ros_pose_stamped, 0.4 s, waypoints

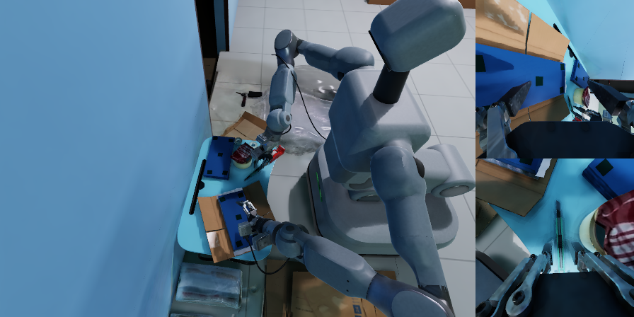R 341 -74 18, 25 23 -94, 68 -74 0, 30. L 432 189 98, 56 -55 -62, 21 -63 74, 101. Camera 433 573 1082, 0 -55 -83, -100 -1 0
right_pose: {position: {x: 0.3412, y: -0.0744, z: 0.0181}, orientation: {x: -0.918, y: -0.358, z: -0.161, w: 0.061}}
right_gripper: {position: 0.0296}
left_pose: {position: {x: 0.4317, y: 0.1886, z: 0.0981}, orientation: {x: 0.875, y: 0.216, z: 0.229, w: 0.369}}
left_gripper: {position: 0.1005}

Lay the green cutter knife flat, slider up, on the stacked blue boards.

right_pose: {position: {x: 0.3426, y: -0.0732, z: 0.0162}, orientation: {x: -0.918, y: -0.356, z: -0.164, w: 0.062}}
right_gripper: {position: 0.0000}
left_pose: {position: {x: 0.4319, y: 0.1887, z: 0.0981}, orientation: {x: 0.875, y: 0.217, z: 0.229, w: 0.368}}
left_gripper: {position: 0.1014}
